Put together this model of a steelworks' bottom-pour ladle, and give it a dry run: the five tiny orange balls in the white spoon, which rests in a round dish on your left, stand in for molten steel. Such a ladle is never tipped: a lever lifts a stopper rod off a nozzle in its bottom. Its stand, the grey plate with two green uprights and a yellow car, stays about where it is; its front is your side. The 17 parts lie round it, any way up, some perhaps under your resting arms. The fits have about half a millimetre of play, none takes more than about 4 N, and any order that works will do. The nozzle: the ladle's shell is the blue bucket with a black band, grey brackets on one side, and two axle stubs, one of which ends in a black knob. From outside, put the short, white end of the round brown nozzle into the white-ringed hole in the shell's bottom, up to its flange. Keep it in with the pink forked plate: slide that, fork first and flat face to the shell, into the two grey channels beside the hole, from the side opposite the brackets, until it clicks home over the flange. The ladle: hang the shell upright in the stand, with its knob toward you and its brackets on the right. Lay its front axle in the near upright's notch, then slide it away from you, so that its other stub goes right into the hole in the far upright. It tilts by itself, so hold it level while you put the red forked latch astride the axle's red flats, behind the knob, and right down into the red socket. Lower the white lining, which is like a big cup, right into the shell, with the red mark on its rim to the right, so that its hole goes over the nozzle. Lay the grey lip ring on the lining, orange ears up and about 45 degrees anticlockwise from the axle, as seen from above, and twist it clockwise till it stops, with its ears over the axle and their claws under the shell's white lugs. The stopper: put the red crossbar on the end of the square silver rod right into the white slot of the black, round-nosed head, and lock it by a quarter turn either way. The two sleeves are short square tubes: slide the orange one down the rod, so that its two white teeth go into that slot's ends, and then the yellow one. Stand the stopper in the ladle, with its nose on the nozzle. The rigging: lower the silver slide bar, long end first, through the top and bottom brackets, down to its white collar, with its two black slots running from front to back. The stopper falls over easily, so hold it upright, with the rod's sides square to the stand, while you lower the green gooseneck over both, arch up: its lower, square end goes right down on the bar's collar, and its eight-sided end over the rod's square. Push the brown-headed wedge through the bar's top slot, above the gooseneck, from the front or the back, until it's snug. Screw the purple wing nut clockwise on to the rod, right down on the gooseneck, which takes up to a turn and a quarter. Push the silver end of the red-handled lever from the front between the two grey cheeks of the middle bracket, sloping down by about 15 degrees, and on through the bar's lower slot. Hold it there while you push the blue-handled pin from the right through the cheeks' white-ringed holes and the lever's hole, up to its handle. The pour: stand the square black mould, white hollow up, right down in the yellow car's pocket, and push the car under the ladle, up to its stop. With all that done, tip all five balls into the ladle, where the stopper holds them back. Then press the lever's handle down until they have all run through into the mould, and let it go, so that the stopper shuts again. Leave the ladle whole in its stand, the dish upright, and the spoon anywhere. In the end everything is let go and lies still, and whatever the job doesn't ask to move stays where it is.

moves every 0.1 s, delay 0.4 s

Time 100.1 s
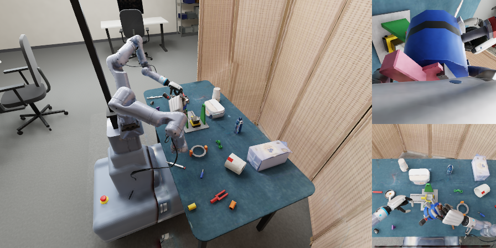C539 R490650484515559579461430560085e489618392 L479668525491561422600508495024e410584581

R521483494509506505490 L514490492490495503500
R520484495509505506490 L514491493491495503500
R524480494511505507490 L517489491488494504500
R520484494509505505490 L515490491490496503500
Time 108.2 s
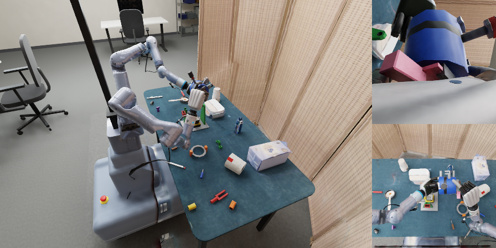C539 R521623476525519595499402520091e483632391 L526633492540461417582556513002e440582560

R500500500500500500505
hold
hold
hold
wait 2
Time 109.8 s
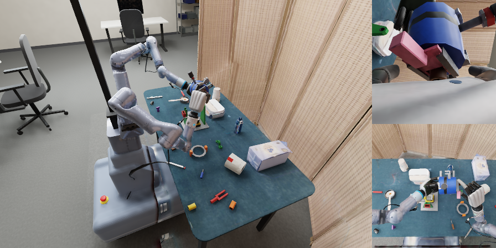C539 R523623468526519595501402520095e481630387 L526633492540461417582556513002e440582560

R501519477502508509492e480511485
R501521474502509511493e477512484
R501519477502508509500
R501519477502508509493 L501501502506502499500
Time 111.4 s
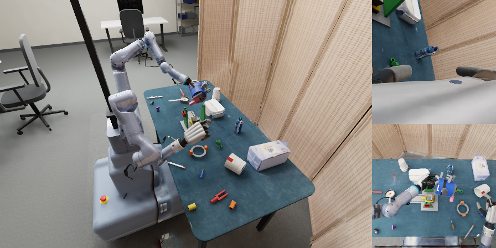C539 R527651428554530578552414497063e457640369 L526635495524489404588544517002e439574559

R501522474503509510493 L501502505513506497500
R501519477502508509500 L502501505511505497500
R502519477502508509494 L501501504510505497500
R502521474502509510493 L500502504512506496500
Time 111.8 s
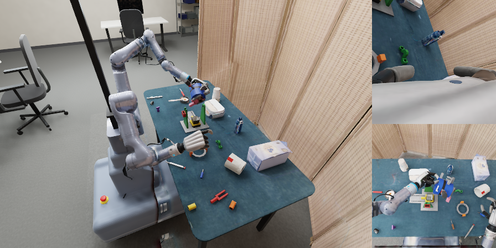C539 R528660417560536572562423487051e450640366 L526637497515506401592537516002e438571558

R501519476502508509500 L501501504511505496500
R501519476502508509496 L502501504511505497500
R502521473502509510500 L501502505512505496500
R501519476502508509500 L501501505510504496500
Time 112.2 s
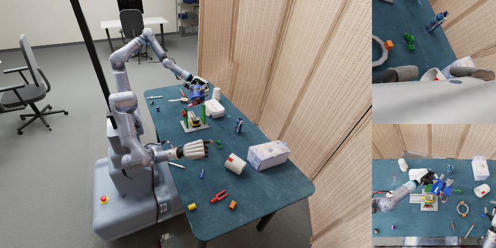C539 R528667409562541567569431478042e447640365 L526638499509519402594531515002e438568556

R501519477502508509500 L501502504511505497500
R502521474503509511500 L501502504513506496500
R501519476502508509500 L501501504510505496500
R501518476502508509500 L501501505510505497500
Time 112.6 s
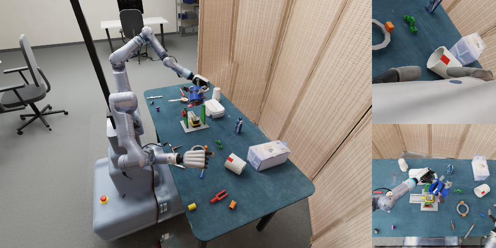C539 R529675398564548560574441467035e444639363 L526639500503535406596525512002e438566554

R501521473502509510500 L501502505513505496500
R501518476502508509500 L501501504511504496500
R501519477502508509500 L501502503510505497500
R502521474503509510500 L500503505512506496500
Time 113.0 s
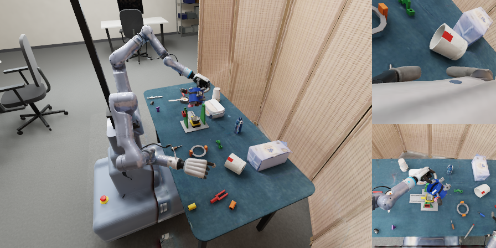C539 R530682389564554554577452457035e443638362 L526640502498549413598519508002e438563552

R501518477502508509500 L501502504510505496500
R501518477502508509500 L500502504510504496500
R502521474503509510500 L499504504513505496500
R502518476502508508500 L499503503510505497500
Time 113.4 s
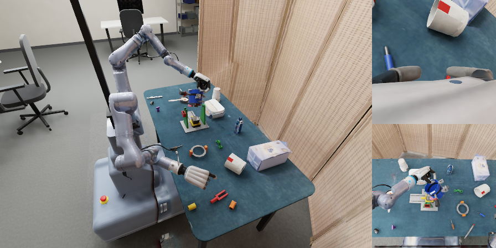C539 R531691378563562548576464446035e443637361 L526642503494563423599514504002e438561548

R502518477502508508500 L499503502510505497500
R502521475503509510500 L499506504513505496500
R502517477503508509500 L499505502510504496500
R501508489501504504500 L497507502511505496500
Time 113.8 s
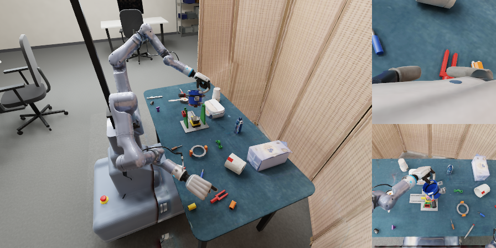C539 R531698368560568542573476436035e445635360 L525644505492575435600509498002e439559545

R501502498 L495509504515506495500
L494511503516507495500
L494513503516507494500
L496517501511504496500
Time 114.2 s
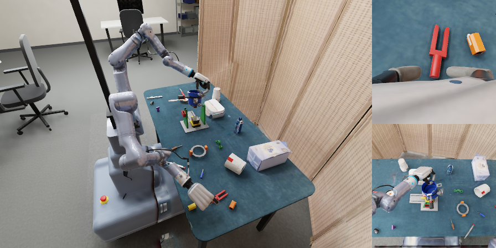C539 R532705359556574538568486428035e448634360 L525646507492585449600505492002e440558541

L497518500505501498500
L499516501503501499500
L500511501
L501509501
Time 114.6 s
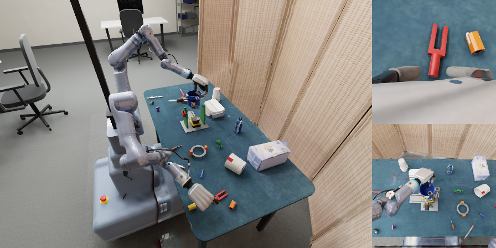C539 R532706359556574537567486427035e448634361 L522651508494595470599501483002e442558534

L501507501
L501507501
L502507501
L502507501
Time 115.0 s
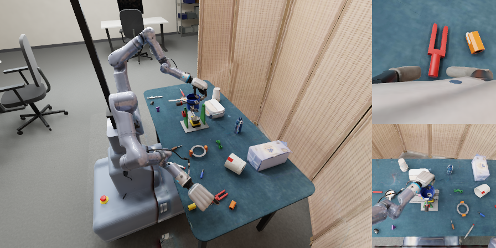C539 R532706359556574537567486427035e448634361 L521657508494596474598501482002e445561532

L501507501
L501505501
L501502500
hold
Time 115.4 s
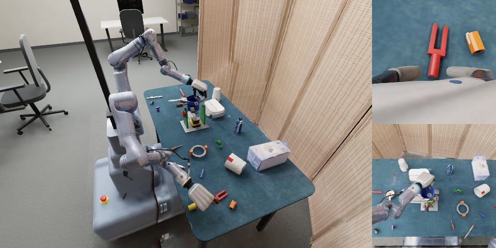C539 R532706359556574537567486427035e448634361 L521660508494596474598501482002e447564532

L502499500
L502499500
L502499500
L501499500
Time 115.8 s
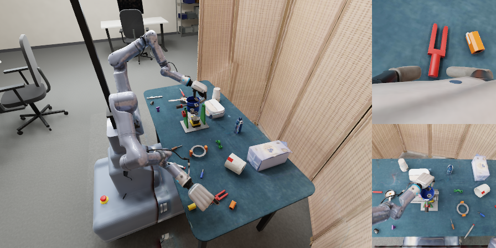C539 R532706359556574537567486427035e448634361 L521662508494596474598501482002e448565532

hold
hold
L500503500
L499506500500500501500
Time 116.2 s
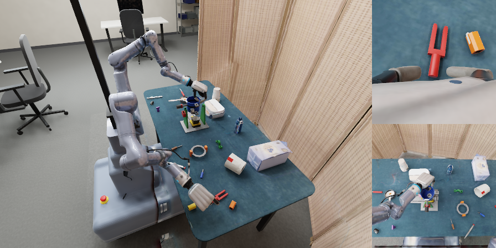C539 R532706359556574537567486427035e448634361 L522662508495596474598501482002e448566532

L498508501
L499508501499500502500
L499507500
L499507500
L499508500
L500505500
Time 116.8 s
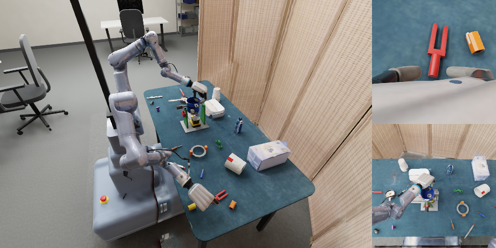C539 R532706359556574537567486427035e448634361 L521664508494596474598501482002e448567532

L500504500
L500504500
L499505500
L499505500
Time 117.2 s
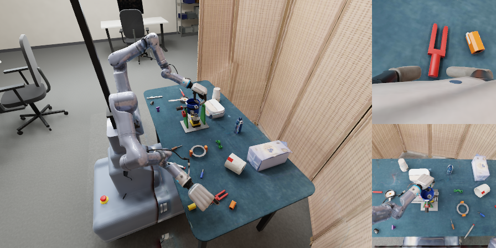C539 R532706359556574537567486427035e448634361 L521667508493596473598502482002e449569532

L500506500
L500508500
L500508500
L500508500
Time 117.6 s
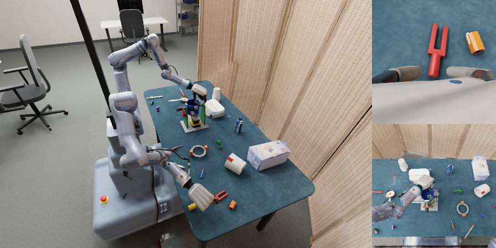C539 R532706359556574537567486427035e448634361 L521669508493596473598502482002e450571532

L500504501
hold
hold
hold
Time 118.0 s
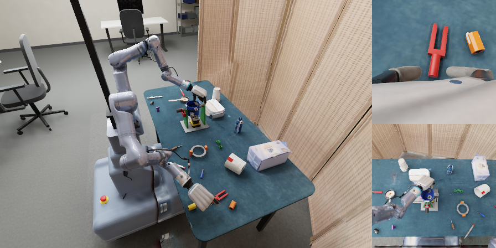C539 R532706359556574537567486427035e448634361 L521671508493596473598502482002e451573532

hold
L501500501
L502500501500500501500
L503501501
L504500501
L505500501
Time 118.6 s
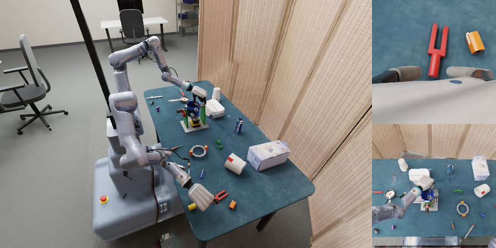C539 R532706359556574537567486427035e448634361 L521672508493596473598502482002e451574532

L507500502
L507500503
L505500502
L503500501499500501500
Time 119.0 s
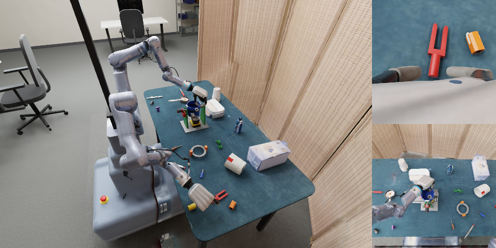C539 R532706359556574537567486427035e448634361 L522672508492596473598503482002e451574533

L503500501
L503500501
L503501500
L503501500
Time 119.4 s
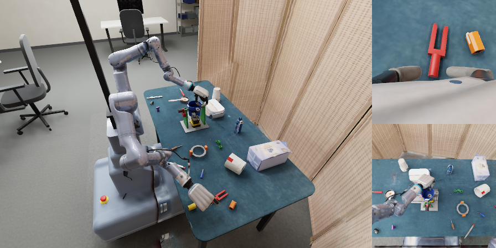C539 R532706359556574537567486427035e448634361 L524672509492596473598503482002e451574533

L502500501
L500500500
hold
hold
